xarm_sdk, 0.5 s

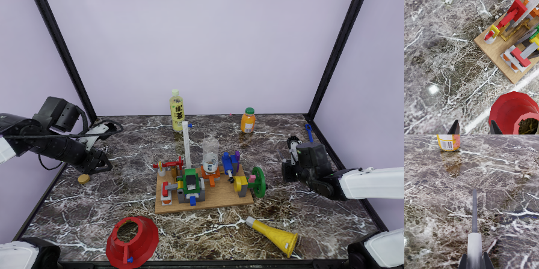R 329 -312 71, 81 3 -59, 7 -100 5, 14. L 234 283 191, 37 -35 -86, -57 -82 9, 30. Camera -171 -6 653, 76 1 -65, 0 -100 -1
right.set_servo_cartesian([329.1, -311.7, 71.4, 175.3, -53.7, 7.8])
right.set_gripper_position(123)
left.set_servo_cartesian([234.0, 282.8, 191.0, 174.0, -30.1, -32.1])
left.set_gripper_position(268)

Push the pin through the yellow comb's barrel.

right.set_servo_cartesian([315.4, -250.7, 147.1, 179.3, -57.9, 4.2])
right.set_gripper_position(0)
left.set_servo_cartesian([237.5, 236.7, 168.7, 174.5, -34.8, -48.4])
left.set_gripper_position(269)
